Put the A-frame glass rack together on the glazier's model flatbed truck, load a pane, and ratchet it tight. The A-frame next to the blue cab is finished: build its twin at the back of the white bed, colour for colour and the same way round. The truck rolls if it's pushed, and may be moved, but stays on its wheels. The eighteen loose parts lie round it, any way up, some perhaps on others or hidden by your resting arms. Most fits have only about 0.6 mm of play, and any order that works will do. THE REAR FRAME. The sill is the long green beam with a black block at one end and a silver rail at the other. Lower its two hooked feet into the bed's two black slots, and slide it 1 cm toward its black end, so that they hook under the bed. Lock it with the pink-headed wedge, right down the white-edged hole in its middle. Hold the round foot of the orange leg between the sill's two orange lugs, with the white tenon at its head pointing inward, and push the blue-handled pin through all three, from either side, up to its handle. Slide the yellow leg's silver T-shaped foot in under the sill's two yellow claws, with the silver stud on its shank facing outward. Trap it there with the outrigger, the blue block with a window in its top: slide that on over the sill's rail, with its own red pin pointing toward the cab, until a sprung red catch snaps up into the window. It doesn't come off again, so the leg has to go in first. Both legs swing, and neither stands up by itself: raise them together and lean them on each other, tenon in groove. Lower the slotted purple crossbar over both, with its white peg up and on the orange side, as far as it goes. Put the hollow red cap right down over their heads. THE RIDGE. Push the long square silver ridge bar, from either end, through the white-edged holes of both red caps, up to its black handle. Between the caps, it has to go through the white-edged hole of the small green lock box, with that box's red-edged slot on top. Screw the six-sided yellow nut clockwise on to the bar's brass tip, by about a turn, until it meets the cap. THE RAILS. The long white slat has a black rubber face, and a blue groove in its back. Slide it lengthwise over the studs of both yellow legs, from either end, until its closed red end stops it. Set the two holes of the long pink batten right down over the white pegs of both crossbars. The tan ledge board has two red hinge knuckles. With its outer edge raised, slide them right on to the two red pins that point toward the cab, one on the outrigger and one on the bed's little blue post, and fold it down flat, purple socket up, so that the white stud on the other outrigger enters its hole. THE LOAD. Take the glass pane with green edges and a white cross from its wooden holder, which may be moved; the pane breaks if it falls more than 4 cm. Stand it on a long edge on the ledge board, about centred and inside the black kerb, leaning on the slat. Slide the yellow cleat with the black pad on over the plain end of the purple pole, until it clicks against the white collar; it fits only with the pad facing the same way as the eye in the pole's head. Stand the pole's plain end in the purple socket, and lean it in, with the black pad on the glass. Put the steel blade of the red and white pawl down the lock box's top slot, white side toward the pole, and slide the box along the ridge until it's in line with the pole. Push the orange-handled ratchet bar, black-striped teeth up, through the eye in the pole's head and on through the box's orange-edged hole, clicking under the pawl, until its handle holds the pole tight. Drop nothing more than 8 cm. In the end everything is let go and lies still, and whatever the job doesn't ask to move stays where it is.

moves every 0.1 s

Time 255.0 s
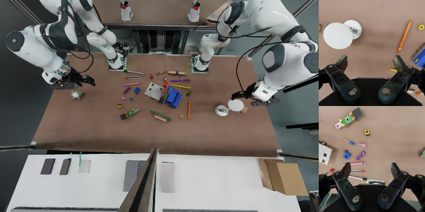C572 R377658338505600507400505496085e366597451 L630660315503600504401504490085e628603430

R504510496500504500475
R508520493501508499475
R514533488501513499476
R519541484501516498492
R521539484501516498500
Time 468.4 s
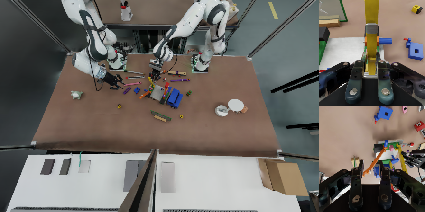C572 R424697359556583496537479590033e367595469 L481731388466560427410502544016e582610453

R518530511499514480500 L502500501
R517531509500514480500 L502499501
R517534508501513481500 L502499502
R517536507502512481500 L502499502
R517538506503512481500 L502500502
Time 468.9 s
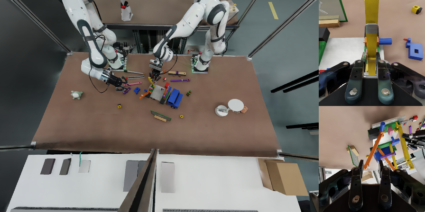C572 R434706360577562486544464583033e368595464 L481731388466559427410501544016e582610453

R518539506504511481500 L502500502
R519539508505510480500 L502499502
R516534508505508483500 L502499502
R512530508505506487500 L502499502
R510525508504505490500 L502499502
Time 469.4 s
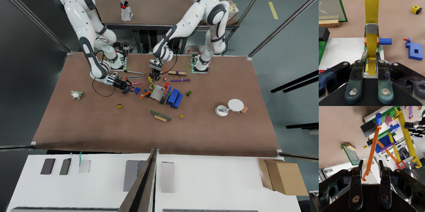C572 R441716360588543480542450575033e371598451 L481731388466559427410501544016e582610453

R510521508504504490500 L502499502
R511519507504504490500 L502499502
R511521507504504490500 L502499502
R511523506504504490500 L502499502
R511525506504504490500 L502499502
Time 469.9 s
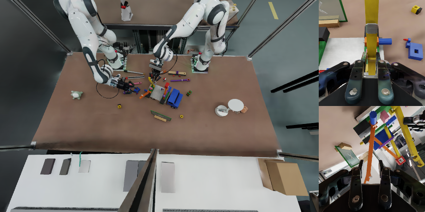C572 R447722362593529477536439570033e373602440 L481731388466559427410501544016e582610453

R512524505504504491500 L502499502
R513522503504503492500 L502499502
R515520503504503493500 L502499502
R517519503504502494500 L502499502
R518516503503501496500 L502499502
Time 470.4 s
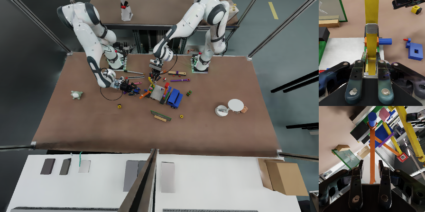C572 R452727361595519475531431565033e376607430 L481731388466559427410501544016e582610453

R518513504 L502499502
R516510504 L502499502
R515508505 L502499502
R511507506 L502499502
R510508507 L502499502
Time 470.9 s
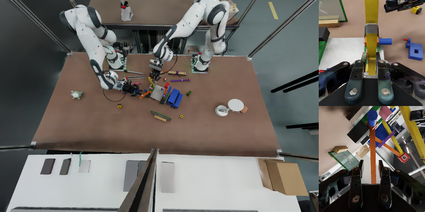C572 R457728359595516475529430565033e378610426 L481731388465559427410501544016e582610453

R509509507 L502499502
R510510506 L502499502
R509510507501501503500 L502499502
R507510507501501503500 L502499502
R504511508501500504500 L502499502
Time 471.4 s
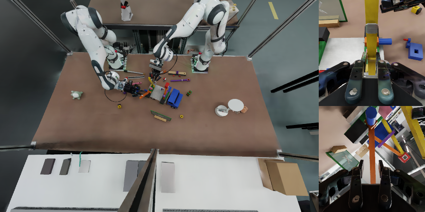C572 R460728358595515474529429565033e379611426 L481731388465559427410501544016e582610453

R502510509501500504500 L502499502
R501510508500500504500 L502499502
R501510509500500504500 L502499502
R501508508500500503500 L502499502
R501505507 L502499502
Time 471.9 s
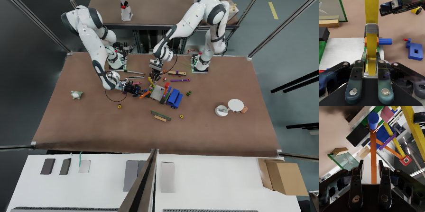C572 R460730359595518475531430565033e380611426 L481731388465559427410501544016e582610453

R499502506 L502499502
R498500504 L502499502
R497499503 L502499502
R498498502 L502499502
R498497501 L502499502
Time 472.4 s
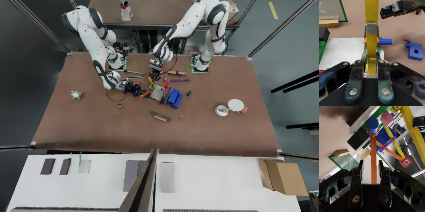C572 R460732360595519475531430564033e380611426 L481731388465559427410501544016e582610453

R499497500 L502499502
R499496500 L502499502
R499496500 L502499502
R499496500 L502499502
R499496500 L502499502
R499496500 L502499502
R499496500 L502499502
R499497500 L502499502
R499497500 L502499502
R499498500 L502499502
L502499502
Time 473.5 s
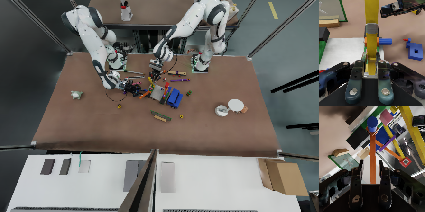C572 R460731360595519474531430565033e380610426 L481731388465559427410501544016e582610453

L502499502
L502499502
L502499502
L502499502
L502499502
L502499502
R506501499 L502499502
R510502498 L502499502
R514502497 L502499502
R516503497499500501500 L502499502
R517504496 L502499502
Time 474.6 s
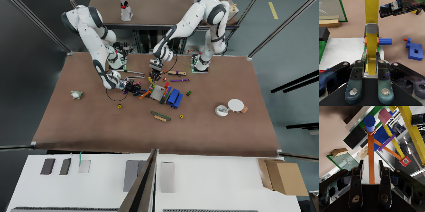C572 R462730361595518474531430564033e380610426 L481731388465559427410501544016e582610453

R515505495 L502499502
R514507494 L502499502
R514508493 L502499502
R514509493 L502499502
R515510493 L502499502
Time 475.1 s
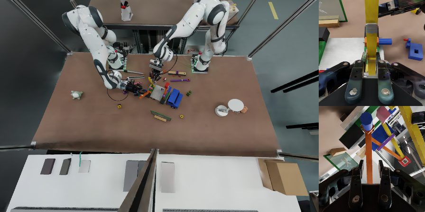C572 R464729360595517473531430565033e381610427 L481731388465559427410501544016e582610453

R513511494 L502499502
R512511494 L502499502
R510512494 L502499502
R509512494 L502499502
R509512494 L502499502
R509512494 L502499502
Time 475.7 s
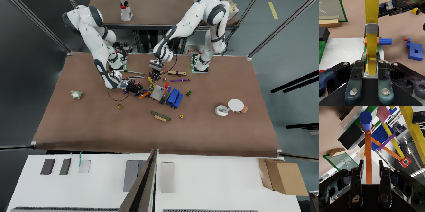C572 R465729360595518473531431565033e382611427 L481731388465559427410501544016e582610453

R509511495 L502499502
R507510496 L502499502
R504508497 L502499502
R501505498 L502499502
R499502499 L502499502
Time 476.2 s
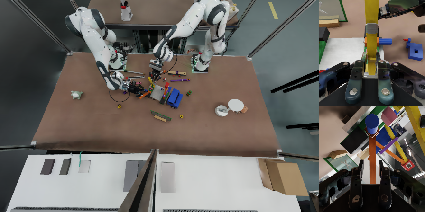C572 R468733359595519474532431565033e383612425 L481731388465559427410501544016e582610453

R498499500 L502499502
R498496500 L502499502
R498496500 L502499502
R498496500 L502499502
R498496501 L502499502
R498496501 L502499502
R498496501 L502499502
R498496501 L502499502
R498496501 L502499502
R498496501500500499467 L502499502
R498496501500500499467 L502499502
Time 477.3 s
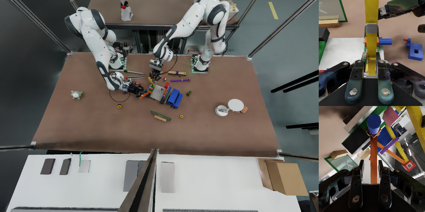C572 R468732358595519474532431565024e383613424 L481731388465559427410501544016e582610453

R499497502500499499469 L502499502
R498499501500500500484 L502499502
R497500500500500500486 L502499502
R497500501500500501486 L502499502
R497500501500500500486 L502499502
R497500500 L502499502
R497500500 L502499502
R497500500 L502499502
R497500500 L502499502
R497500500 L502499502
R498500500 L502499502
R498500500 L502499502
R498500500 L502499502
R498500500 L502499502
R498500500 L502499502
L501499502
L501499502
R500498502495500503490 L501499500494500503490
R502496505489500505490 L500499498487499506490
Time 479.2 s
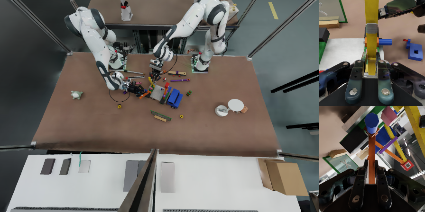C572 R468732359595519474531432566014e383612425 L481731388465558427410501544016e582610453

R504494507485501507490 L500499498488499505490
R505493508483501509490 L499500498491499503490
R507493509482502510490 L498500496495499501490
R508493510481502511490 L498501495
R508494511481502511490 L498501494
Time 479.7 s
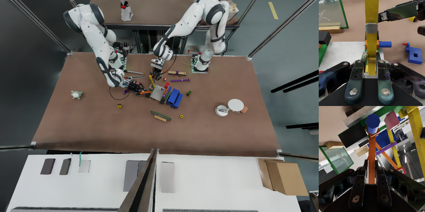C572 R469729362593521469537452580014e383609430 L482731389462550422410500544016e581610454

R508494511481501511490 L498501494
R508495511482501510490 L498501494
R508496511482501510490 L498501495
R508497511482501510490 L498501495
R509497511481501510490 L498501495
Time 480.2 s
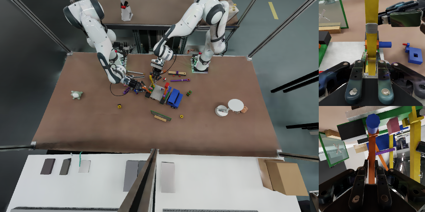C572 R470728366590523464542476588014e384606435 L481731388462550422410500544016e581610454

R509498512481501511490 L498501495
R509499511482501510490 L498501495
R507499508487501508490 L498501495
R507500507488501507490 L498501495
R507500508488501508490 L498501495
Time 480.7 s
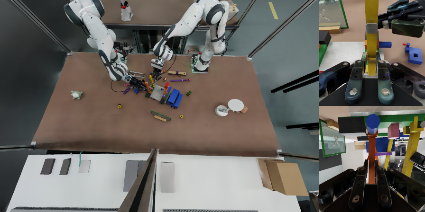C572 R472727369588524459543497590014e385604439 L481731388462550422410500544016e581610454

R507501507488501507490 L498501495
R507501507488501507490 L498501495
R507501507489501507490 L498501495
R506501505492501506490 L498501495
R505501503495501504490 L498501495
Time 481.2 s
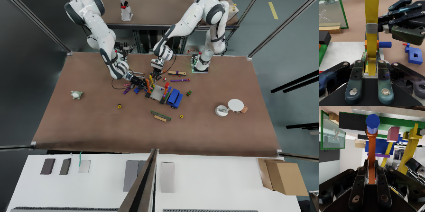C572 R473727371586524456543511590014e386604440 L481731388462550422410501544016e581610454

R504501501497501503490 L498501495
R504501501 L498501495
R504501501 L498501495
R504501501 L498501495
R504501500 L498501495
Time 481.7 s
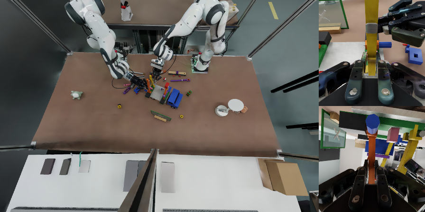C572 R473727372586524455543513589014e386604441 L481731388462549422410501544016e581610455

R503501500 L498501495
R503500500 L498501495
R502500500 L498501495
R502500499 L498501495
R502500499 L498501495
R502500499 L498501495
R502500499 L498501495
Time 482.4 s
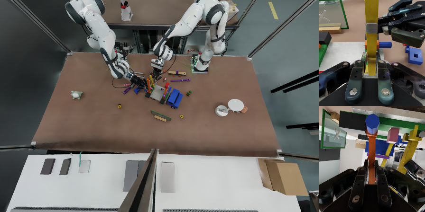C572 R474728372585525454544514589014e386603441 L481731388462549422410501544016e581610455

R502500499 L498501495
R502500499 L498501495
R502500499 L498501495
R502500499 L498501495
L498501495
L498501495
L498501495
R502500501499499500490 L497501495500499500490
R502501502498499501490 L497501494501499499490
R503501503496499502490 L497501494
R503501504494499502490 L497501494502500498490
R503501504493500503490 L497501494503500498490
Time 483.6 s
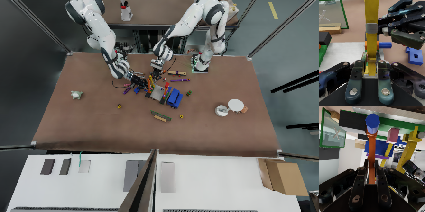C572 R474728372585526454543518589014e386603442 L481731388462549422410500543016e581610454

R503501505493500503490 L497501494504500497490
R502501504494500502490 L497501495504500497490
R501501503496500501490 L497501496504500497490
R500501502 L498501497503500497490
R500500502 L498501497503500497490
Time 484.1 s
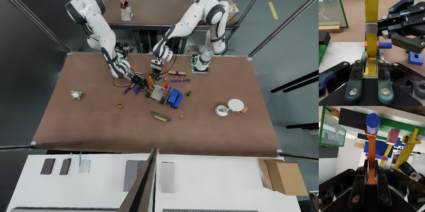C572 R475728373585526454542521588014e387603442 L481731387463552423410500543016e581610454

R500500502 L498501498502500497490
R500500502 L498501498502500498490
R500500502 L499501498
R500500502 L499501498
R500500502 L499501498
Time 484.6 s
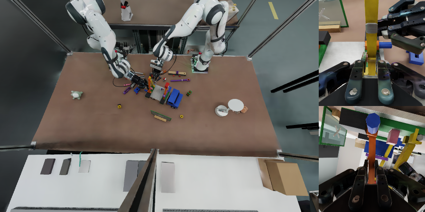C572 R475728373584526453542522588014e387603442 L481731387464553423410500543016e581610454

R500501502 L499501498
R500501502 L499501498
R500501502 L499501498
R500501502 L499501498
R500501502 L499501498
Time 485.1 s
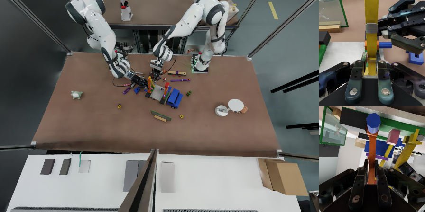C572 R475728373584525452543523587014e387603442 L481731387463553423410501543016e581610454

R500501502 L499501498
R500501502 L499501498
R500501502 L499501498
R500501502 L499501498
R500501502 L499501498
R500501502 L499501498
R501501502 L499501498
R501501502 L499501498
R501501502 L499501498
R501501502 L499501498
R501501502 L499501498
R501501502 L499501498
R501501502 L499501498
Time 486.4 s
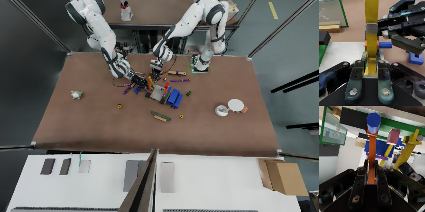C572 R475728373584524452543524587014e387604442 L481731387463553423410501543016e581610454

R501501502501500500516 L499501498501500499516
R501501502501500500516 L499501498501500499516
R501501501501500500516 L499501498501500499516
R499500499500500500508 L498500499501500499510
R497499494 L495496501
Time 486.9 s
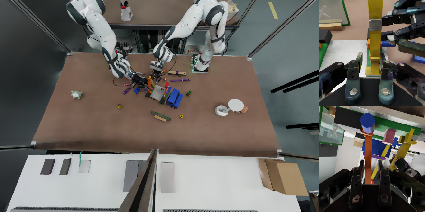C572 R476728375585525454541523588030e387604442 L482733385465554423410502543032e580611453

R497499493 L494492503
R497499493 L495492504
R497499494 L498494504
R498499495 L500496504
R499499496 L502497504
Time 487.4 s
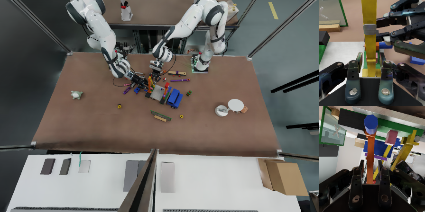C572 R475728374584525453542524588030e387604442 L480732386464554424410501543032e580611453

R501499498 L502497503
R502499499 L503497502
R502499499 L503497501
R502499499 L503497501
L503497501
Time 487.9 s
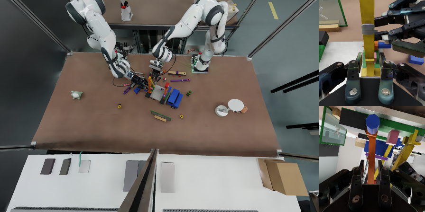C572 R474728373584525452542524587030e387604442 L480732386464554424410501544032e580611453

L504498501
L504499501
L504500501
L502500500
hold
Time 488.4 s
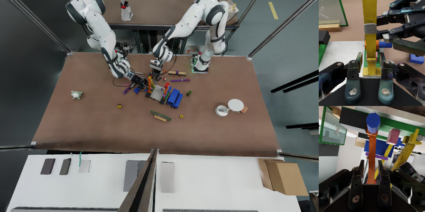C572 R475728373585524452542524587030e387604442 L481732386464554424410501543032e581611453

hold
hold
hold
hold
hold
R490498506 L504494509
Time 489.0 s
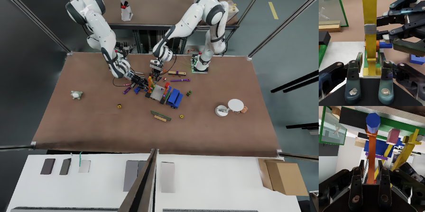C572 R475728373585524453542524587030e387604442 L481731386464554424410502543032e581611454

R480496511 L508487518
R475494514499500503500 L513474522503500499500
R472491515497500506500 L517463522506500498500
R474486515495499507500 L518458517507501497500
R478484513492498510536 L521455508509501497500
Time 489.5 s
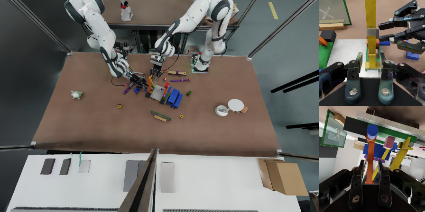C572 R470730376584529454539527588031e385602444 L484722393467558426409502542032e590605457

R481483511490497512536 L523456501512502496500
R484485510489497513534 L525457495514502495500
R487486510492497510522 L519469492511502497500
R490488512493496510509 L524474488511502498500
R491490513492496511500 L529480488512501497500
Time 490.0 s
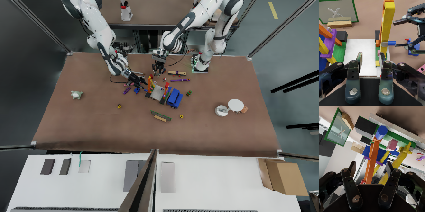C572 R466728376581536453531541586066e382600449 L493708392472570435409503542032e605598458

R491490513491495513500 L534481487514501496500
R493489512492496510500 L526483488510502498500
R494488510492496510500 L528482486510502499500
R494489510492495511500 L532484486511502498500
R494490509491495513500 L536483484513502497500
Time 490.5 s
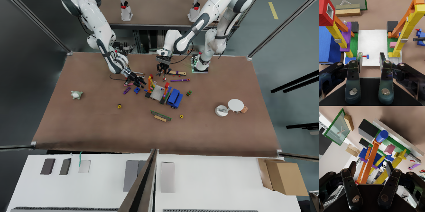C572 R464728378578543454520552583066e380598452 L505704388478582447410503542032e616596459

R496489508493496510500 L528485484509502499500
R496488507493495510500 L531483482509501499500
R496488507492495511500 L534483483510500497500
R495489507491494513500 L538482481511500496500
R496489507493495510500 L529483484508500498500
